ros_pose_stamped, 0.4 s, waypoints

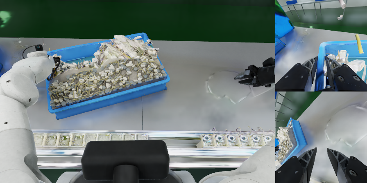R 495 -500 184, 39 48 -79, -21 -79 -58, 29. L 685 459 83, 68 32 -66, 35 -93 -9, 17. Camera -5 -6 850, 55 -3 -84, -1 -100 3
right_pose: {position: {x: 0.4953, y: -0.4997, z: 0.1837}, orientation: {x: -0.932, y: 0.161, z: -0.161, w: 0.283}}
right_gripper: {position: 0.0293}
left_pose: {position: {x: 0.6848, y: 0.4593, z: 0.0831}, orientation: {x: -0.900, y: -0.147, z: -0.396, w: 0.112}}
left_gripper: {position: 0.0174}

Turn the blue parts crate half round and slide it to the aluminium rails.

right_pose: {position: {x: 0.4954, y: -0.4995, z: 0.1837}, orientation: {x: -0.932, y: 0.161, z: -0.161, w: 0.284}}
right_gripper: {position: 0.0300}
left_pose: {position: {x: 0.6932, y: 0.4120, z: 0.0811}, orientation: {x: -0.905, y: -0.132, z: -0.394, w: 0.087}}
left_gripper: {position: 0.0139}
